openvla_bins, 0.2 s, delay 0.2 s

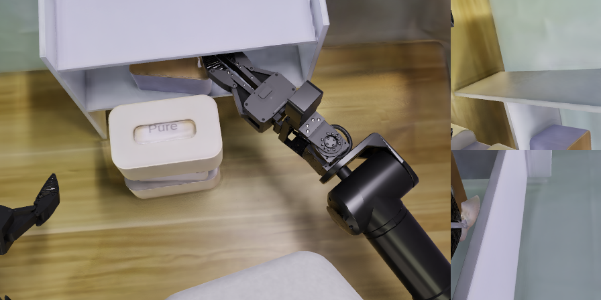R -31 -166 904, -72 -67 19, 69 -70 19, 3. L -322 25 914, 19 -62 76, 97 23 -6, 92. Camera 1124, 0 -26 -96

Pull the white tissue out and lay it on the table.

146 143 119 126 131 128 0 128 128 128 128 128 128 255
